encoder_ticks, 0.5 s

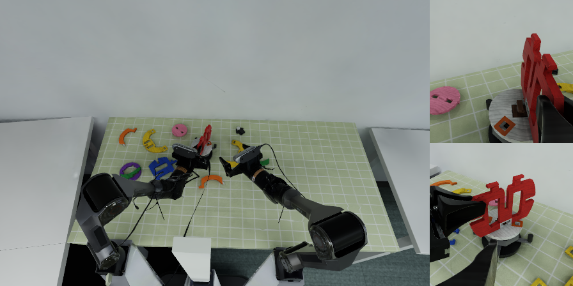R joints 24 82 -29 -23 -31 15, 340 -105 174, 77 54 -33, 58 -82 1, 98. L joints -47 104 -42 -36 -48 19, 378 32 140, 91 -34 -26, -35 -94 0, 8. Camera -128 -32 944, 55 0 -83, 3 -100 2
2321,2985,1719,1789,1691,2218,98,1512,3226,1569,1643,1499,2259,8

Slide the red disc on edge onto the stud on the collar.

2321,2985,1719,1789,1691,2218,98,1522,3226,1573,1649,1494,2259,0
